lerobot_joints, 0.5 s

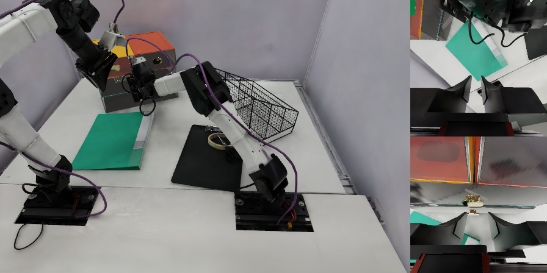R joints 48 145 116 4 23 5, 495 158 72, 85 37 -39, 43 -90 9, 56. L joints -20 80 90 -76 4 16, 259 217 243, 37 -21 -90, -58 -81 -6, 23. Camera -437 -137 637, 76 3 -65, 4 -100 0
{"right_j1.pos": 48.3, "right_j2.pos": 145.2, "right_j3.pos": 116.1, "right_j4.pos": 3.9, "right_j5.pos": 22.9, "right_j6.pos": 4.5, "right_grip.pos": 62, "left_j1.pos": -19.7, "left_j2.pos": 79.6, "left_j3.pos": 89.9, "left_j4.pos": -75.8, "left_j5.pos": 4.3, "left_j6.pos": 16.4, "left_grip.pos": 25}

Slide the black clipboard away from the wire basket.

{"right_j1.pos": 48.4, "right_j2.pos": 142.1, "right_j3.pos": 115.5, "right_j4.pos": 10.0, "right_j5.pos": 22.6, "right_j6.pos": 5.9, "right_grip.pos": 62, "left_j1.pos": -19.7, "left_j2.pos": 79.6, "left_j3.pos": 89.9, "left_j4.pos": -75.8, "left_j5.pos": 4.3, "left_j6.pos": 16.4, "left_grip.pos": 24}
